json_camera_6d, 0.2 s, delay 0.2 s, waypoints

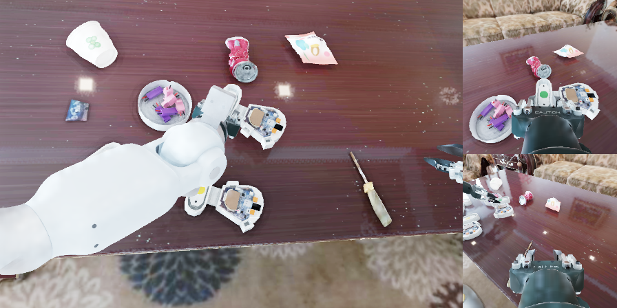R 412 0 906, -58 -23 78, 75 -52 41, 45. L -13 -98 945, 16 -34 93, 91 41 0, 42. Camera 866, 19 -42 -89
{"right": {"position": [0.412, 0.000, 0.906], "rotation": [-0.318, -0.821, -0.475, 0.748, -0.525, 0.406], "gripper": 0.045}, "left": {"position": [-0.013, -0.098, 0.945], "rotation": [0.378, -0.846, -0.377, 0.913, 0.409, -0.001], "gripper": 0.042}}

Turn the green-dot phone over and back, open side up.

{"right": {"position": [0.412, 0.001, 0.906], "rotation": [-0.318, -0.820, -0.475, 0.748, -0.525, 0.406], "gripper": 0.046}, "left": {"position": [-0.012, -0.104, 0.941], "rotation": [0.366, -0.848, -0.384, 0.919, 0.393, 0.007], "gripper": 0.000}}
